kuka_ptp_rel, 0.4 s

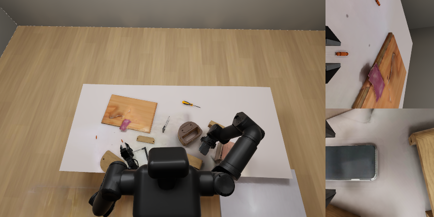R joints 82 -140 -14 -105 2 11 16, 281 -323 49, 0 0 -100, 59 81 0, 77. L joints 28 27 -26 -85 33 -29 46, 265 343 38, 77 47 -43, 52 -86 0, 27. Camera 6 3 1375, 40 2 -92, 1 -100 -2

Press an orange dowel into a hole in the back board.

R: GRIP(77.9)
L: PTP_REL {A1 -3.00, A2 -0.54, A3 0.39, A4 3.56, A5 1.61, A6 0.30, A7 -2.36}
L: GRIP(28.0)
